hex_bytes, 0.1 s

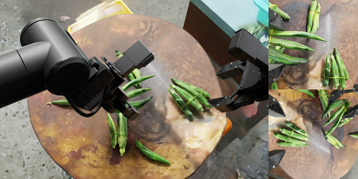R 200 683 303, -47 86 19, 38 0 93, 74. L -24 741 289, 24 95 21, 62 1 -78, 73. Camera 957, 0 92 40, 100 0 0

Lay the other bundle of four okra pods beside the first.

8008008008008008004E883085D81F7A58158D6635
